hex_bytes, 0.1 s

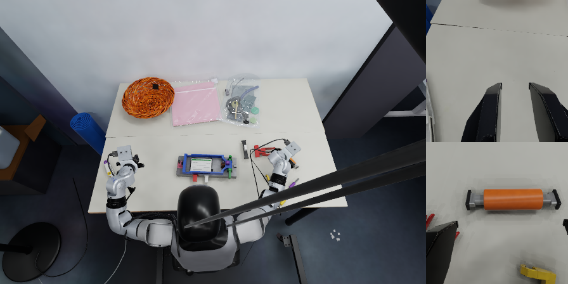R 338 974 457, 51 78 37, 58 0 -82, 81. L -360 874 422, -15 58 80, 98 0 19, 20. Camera 1046, -1 87 49, 100 2 0

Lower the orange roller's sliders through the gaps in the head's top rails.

7E28118707EB80A806021804806800800800800C1C
